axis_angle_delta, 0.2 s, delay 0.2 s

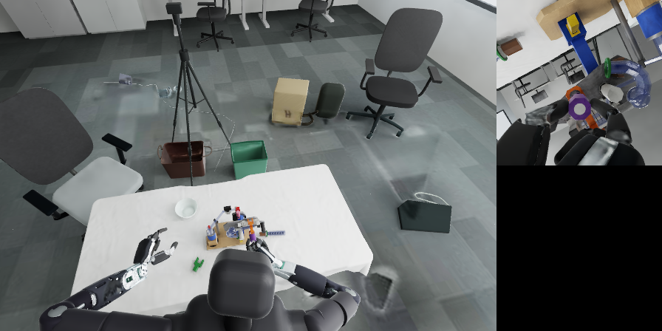R 353 -70 146, 94 26 -21, -13 88 46, 26, tips 17 17 127, 21 73 147, 6 38 86, -11 34 83, -29 33 81. L 346 270 245, 72 -58 -39, 69 54 48, 55, tips -35 -3 127, -37 80 145, -11 34 84, 6 36 82, 22 39 80. Camera -67 -34 1186, 63 -3 -78, -5 -100 0

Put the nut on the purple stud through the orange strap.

right position: 0.2 0.0 -0.2; rotation: 0.99 0.14 -0.01 17.3; gripper: 0.1; thumb: 0.0 0.0 0.0; index: 0.0 -0.1 0.0
left position: 0.0 0.0 0.0; rotation: -0.53 0.73 0.42 0.1; gripper: 5.9; thumb: 0.0 0.0 0.0; index: 0.0 0.0 0.0
